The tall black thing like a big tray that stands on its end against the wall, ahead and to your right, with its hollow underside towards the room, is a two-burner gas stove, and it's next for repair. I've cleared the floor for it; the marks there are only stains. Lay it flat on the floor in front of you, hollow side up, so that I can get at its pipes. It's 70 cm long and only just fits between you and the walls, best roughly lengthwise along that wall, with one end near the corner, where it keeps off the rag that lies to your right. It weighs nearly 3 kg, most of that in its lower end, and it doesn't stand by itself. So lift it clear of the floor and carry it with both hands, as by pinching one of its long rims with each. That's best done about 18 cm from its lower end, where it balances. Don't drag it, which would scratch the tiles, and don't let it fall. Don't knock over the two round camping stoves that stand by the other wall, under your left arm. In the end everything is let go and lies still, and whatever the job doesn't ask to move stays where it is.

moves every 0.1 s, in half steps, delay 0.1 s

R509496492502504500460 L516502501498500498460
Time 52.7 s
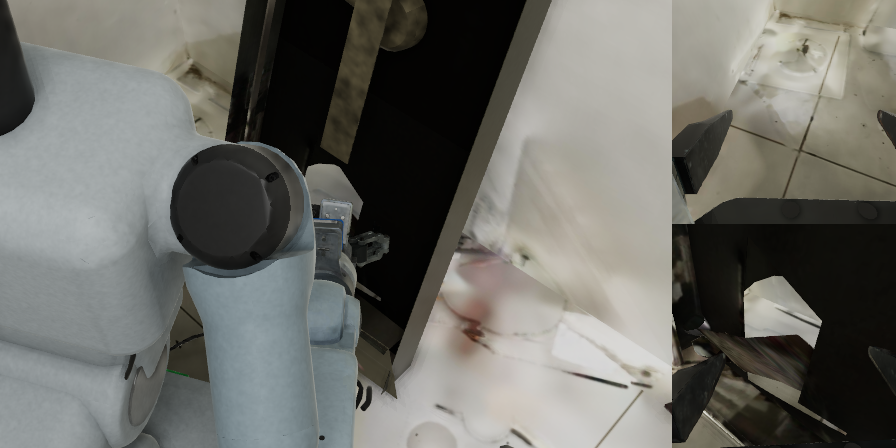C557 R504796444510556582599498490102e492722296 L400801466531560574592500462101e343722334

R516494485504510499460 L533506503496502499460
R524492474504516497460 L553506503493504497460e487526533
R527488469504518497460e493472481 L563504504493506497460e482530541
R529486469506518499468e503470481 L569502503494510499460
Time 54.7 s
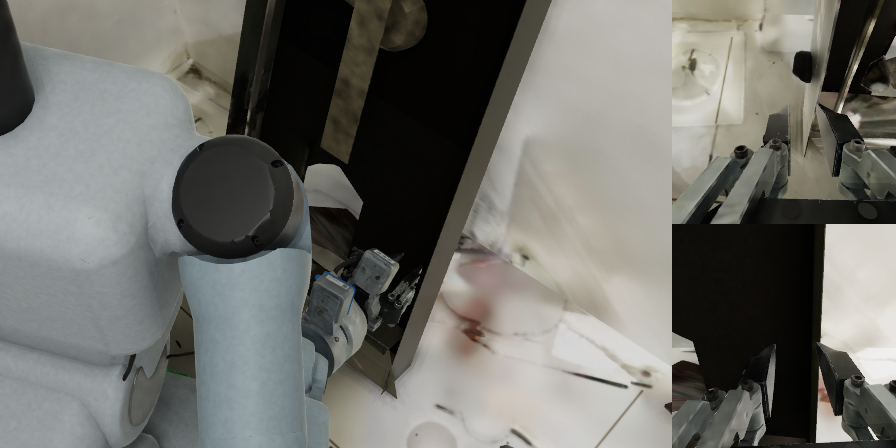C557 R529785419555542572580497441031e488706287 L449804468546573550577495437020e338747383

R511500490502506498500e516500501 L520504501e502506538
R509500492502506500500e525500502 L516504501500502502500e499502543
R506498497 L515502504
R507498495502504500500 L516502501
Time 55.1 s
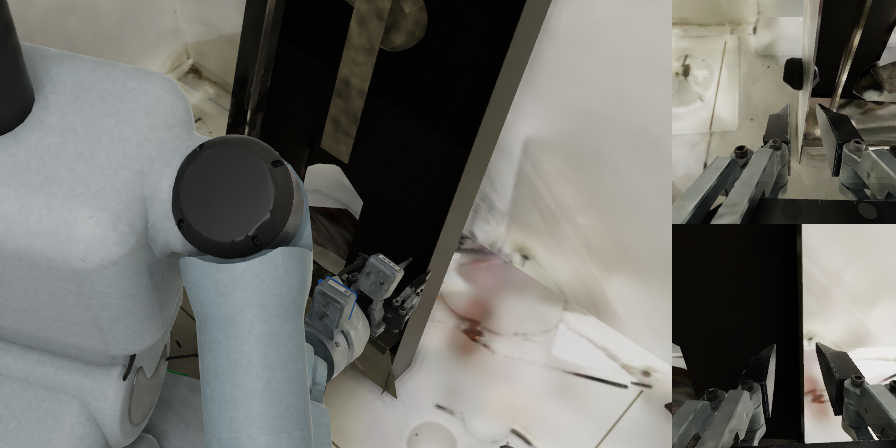C557 R531784417558541570578497437031e490706287 L453804469545574550577497436020e338748391

R509498494 L516504499500500502500e504504538
R507500495500504500500 L512504500e496498547
R504500497 L505500503
Re512500502
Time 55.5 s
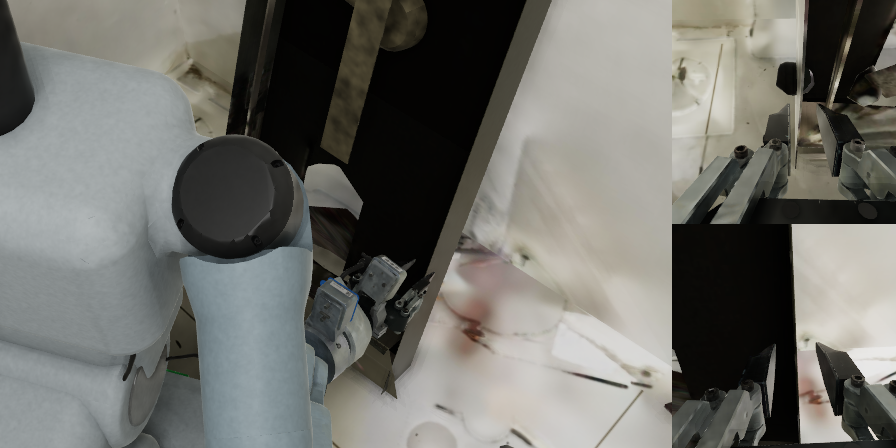C557 R532784417559540570577497436031e490706287 L456805469545574550577497436020e339748396

Re514500502
R498496502
hold
hold
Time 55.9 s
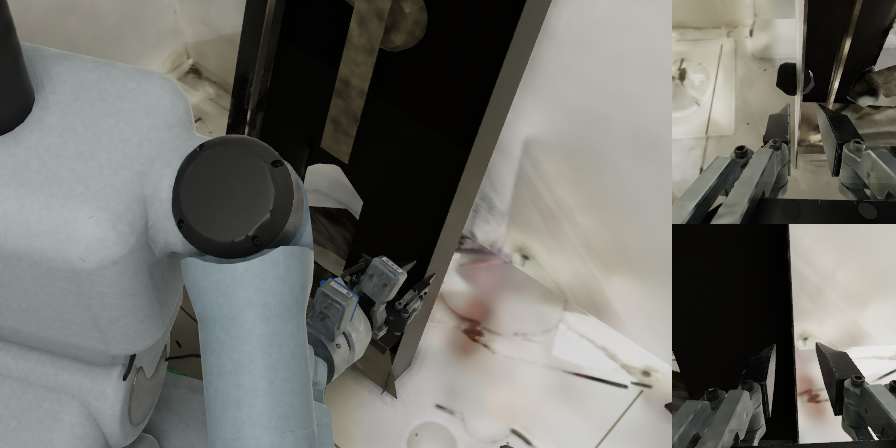C557 R532784416560541569576497435031e491706287 L456805469545574550576497436020e338748397

hold
hold
R510524509 L512506512
R517546517 L522512525
R522564523 L530516532e521506553
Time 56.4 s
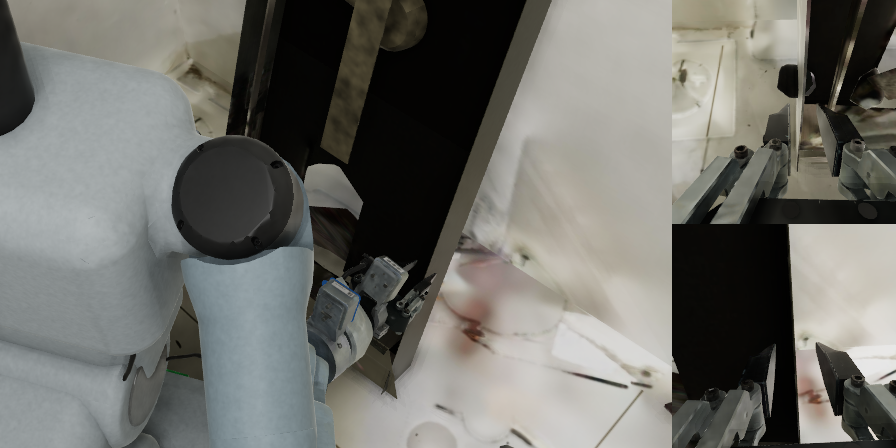C557 R533787417560541569576498435031e492708288 L457805471545574551577498436020e339748398

R520566521 L527518530e516502562
R519560519 L521514531
R514544514 L516512522
R510536511 L516508514e507496543
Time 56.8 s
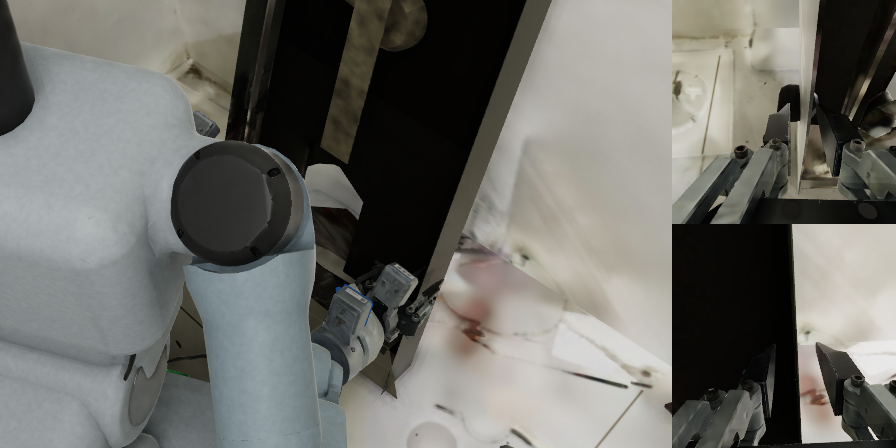C557 R537798421560540569576497435031e493717293 L461808476545574551577498436020e343749407

R508532509 L516508512e502490550
R508530509e515520516 L511506516
R507524507e516516514 L508506511
R505520505 L507504507e502492534
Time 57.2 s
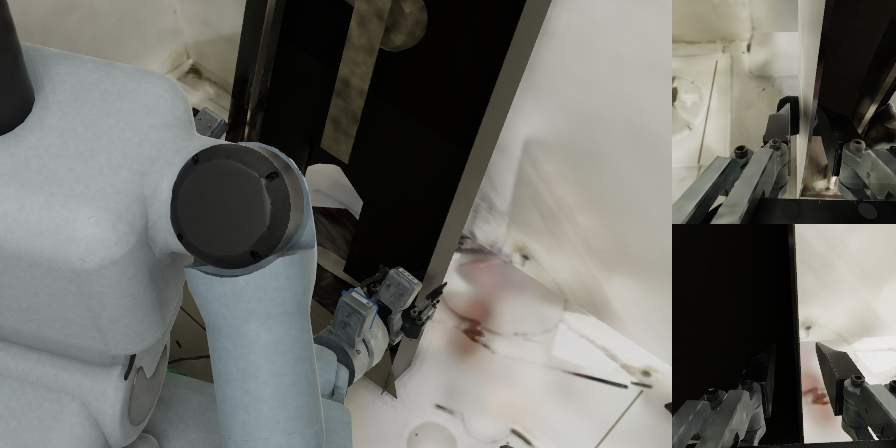C557 R539803423560541569576498435031e494721296 L464809479545574550577498436020e344748414

R505516505 L511504504e499488543
R505516505 L506504509
R505516505 L505504507
R505516505 L507504507
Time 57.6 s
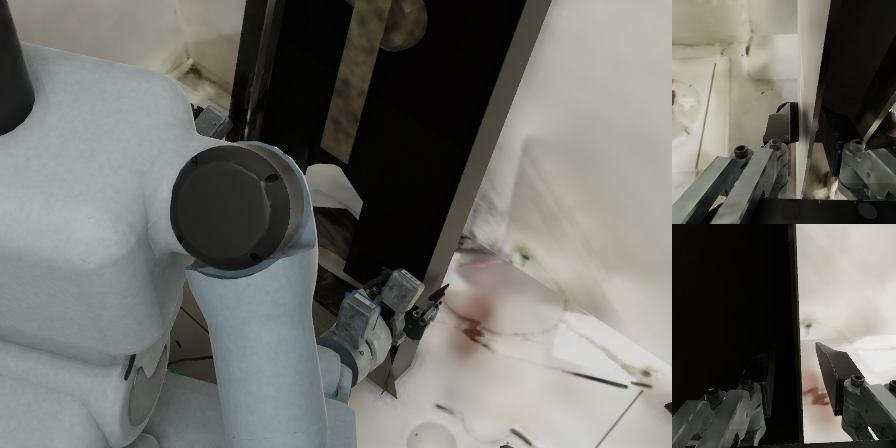C557 R540806424560540569576497435031e496723298 L465810480545574550576498436020e344747420

R503510504 L509502503e500488535
R500504502 L506500499e497486533
hold
hold
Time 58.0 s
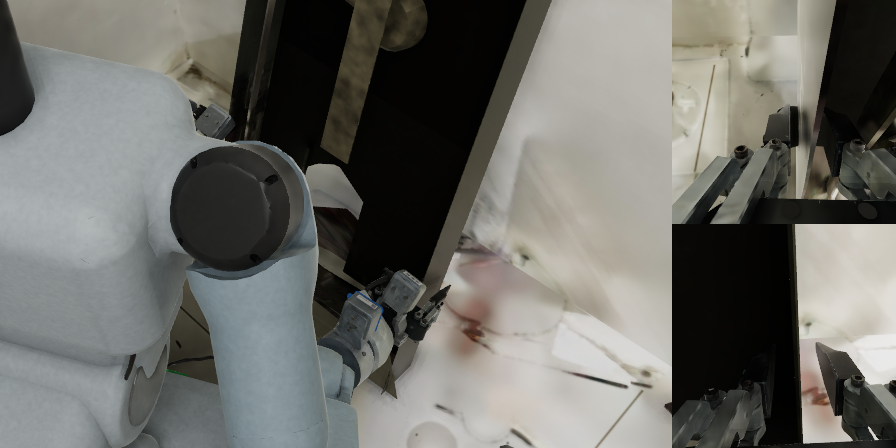C557 R541808425560541569576497435031e496724299 L466810481545574550576497436020e345745424

hold
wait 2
R500500500502500498469 L500502500500500500480
R500500500502500498469 L500502500500500500480
R500502498500500500479 L500500500500500500489
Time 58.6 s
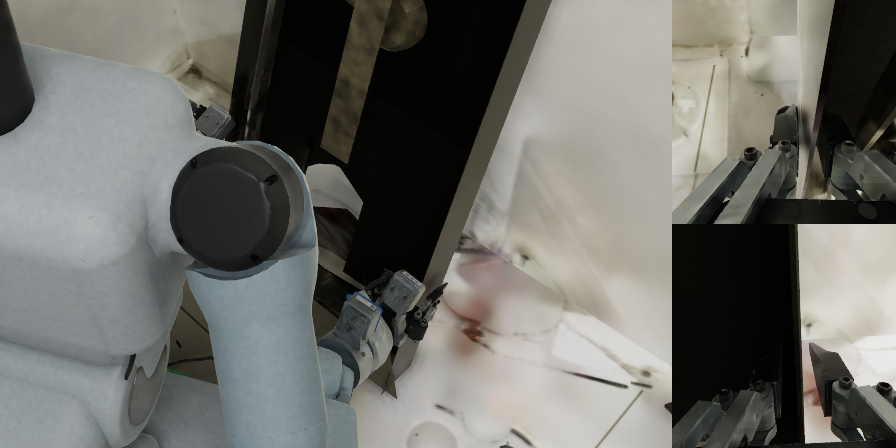C557 R540808425560540569576497435013e496724299 L466810481545574550577498436008e345745424

L503500495
L503500495
L503500495
L503500495
L503500495
L503500495
L503500495
L503500495
L503500495
L503500495
L503500495
R500490500500500498497 L503494493
R500478498499500496497 L503488493499500496497
R502460500503500491497 L507480495501500492497
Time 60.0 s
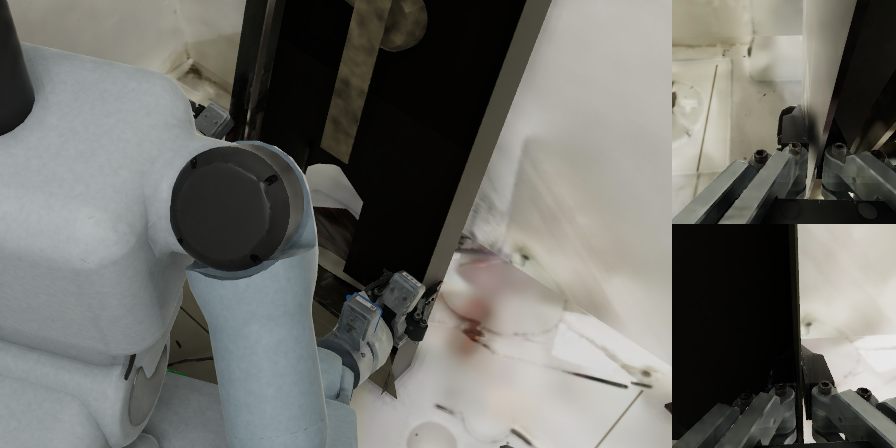C557 R540808424560540569576497436004e495724299 L465811481544574550577498436004e344745424

R507444507504500489497 L512472498502500488497e483484517
R515424518508500485497 L519462505503500483497e483482521
R522412523509500480497 L526454512505500481497
R529400526511498478497 L535446515507498479497
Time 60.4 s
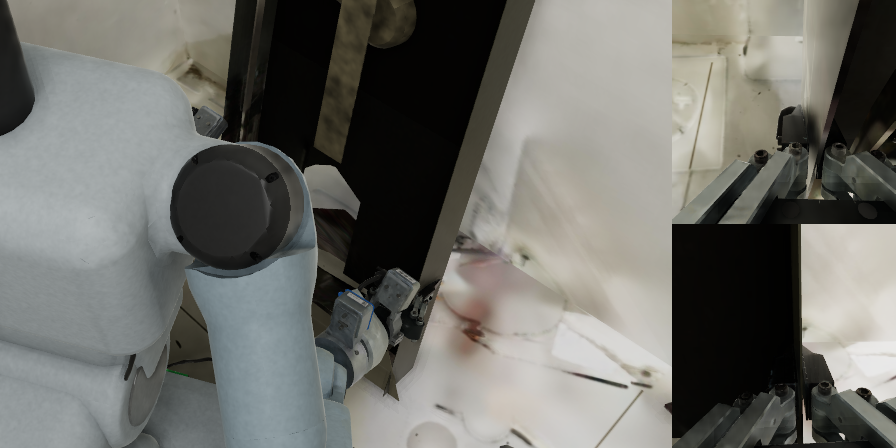C557 R540802423562538569576491436004e495722297 L465809480548572550577493436004e341743426

R531394529511498478497 L539444516506498477497
R524414524509498482497 L531452515505500481497
R521414527509498482497 L531454517505498481497
R523408527509498478497 L535452517507498479497
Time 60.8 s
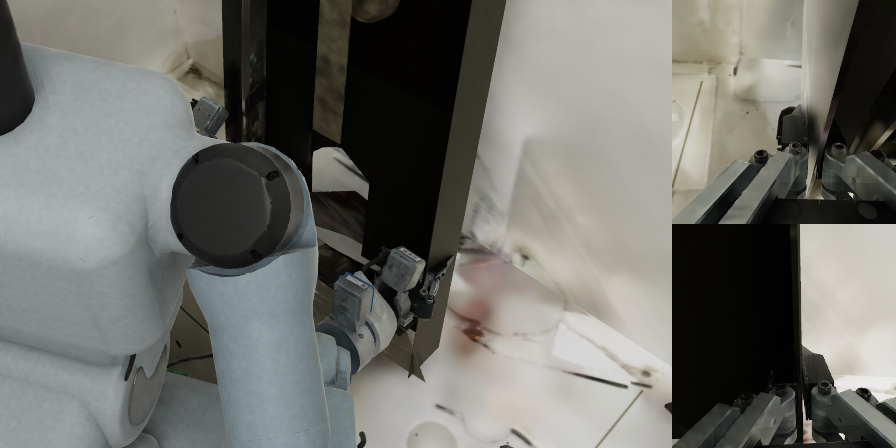C557 R543790426564531570576484437004e496719295 L469805482555566551576485437004e340742425

R527398530510498476497 L540448520506498477497
R525396530510498476497 L542448519506498477497
R525396528508498476497 L543452517504498475497
R525398528509498478497 L543452517504498475497
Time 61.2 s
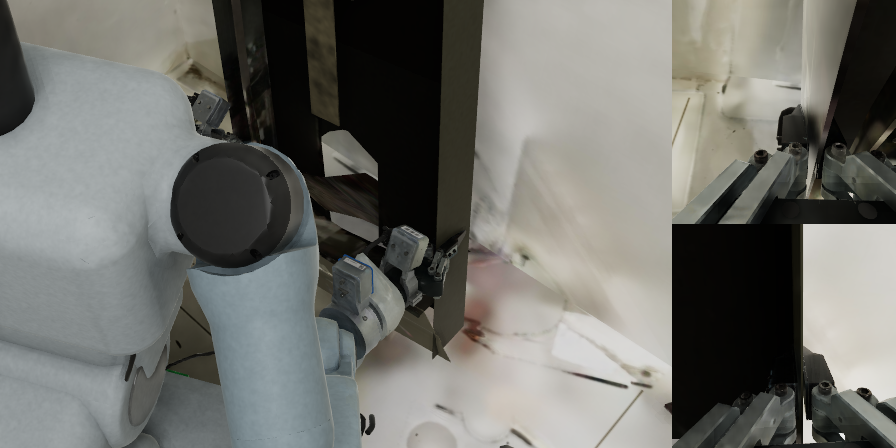C557 R547778429566522571575475438004e498718295 L474800484562558553575477438004e340743424

R523396531510496476497 L546450519504496475497
R521392531510496474497 L548450519504496475497
R519396529508496476497 L546452519504498475497
R517394532508496476497 L546452519504498473497
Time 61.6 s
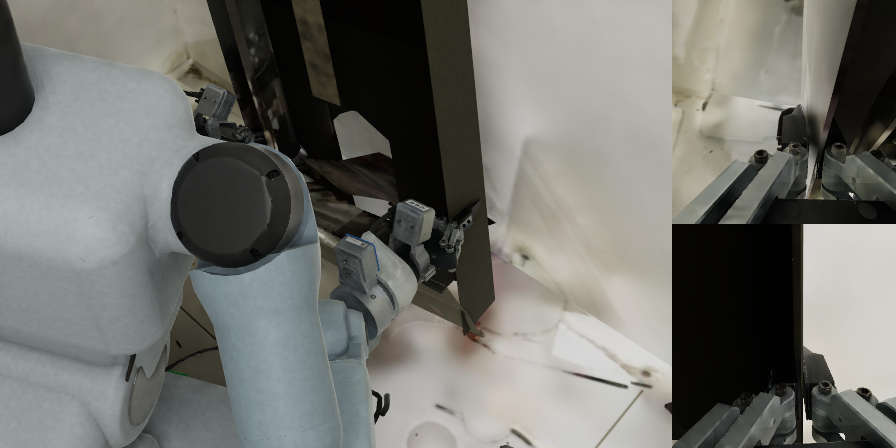C557 R550765433567513573572466440004e501717295 L479796486567549555573468440004e342744423

R515392532508496474497 L548452519502496473497
R515394530508496474497 L548452519502496473497
R513392532508494474497 L550450518502496473497
R510390535506494473497 L550450518501494471497
